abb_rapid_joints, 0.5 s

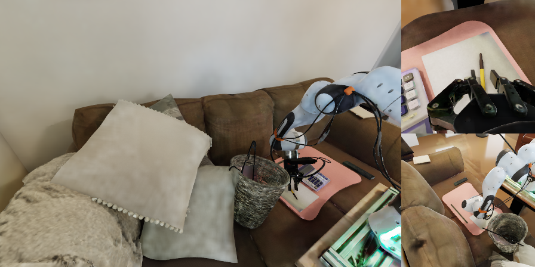R joints -3 74 -15 -94 25 122 -11, 120 361 201, -26 -61 -75, -91 42 -2, 35. Camera -715 74 1025, 44 69 -57, 86 -51 6
MoveAbsJ [-3.2,73.5,-14.9,-94.0,25.0,122.3,-10.7], vmax, fine, tool0;
g_MoveTo 35.1;

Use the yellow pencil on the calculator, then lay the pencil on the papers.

MoveAbsJ [-1.7,67.9,-16.1,-99.3,25.0,121.7,-11.5], vmax, fine, tool0;
g_MoveTo 35.4;
